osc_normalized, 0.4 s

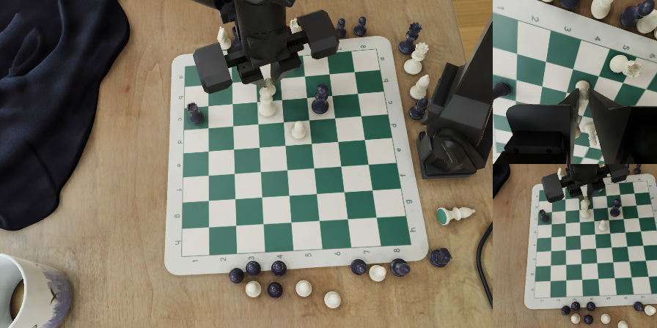R 238 -124 34, 0 0 -100, -96 -28 0, 11. Camera 221 204 563, 9 -35 -93, -99 1 -10

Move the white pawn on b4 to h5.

[0.000, 0.000, 0.031, 0.000, 0.000, 0.000, 1.00]
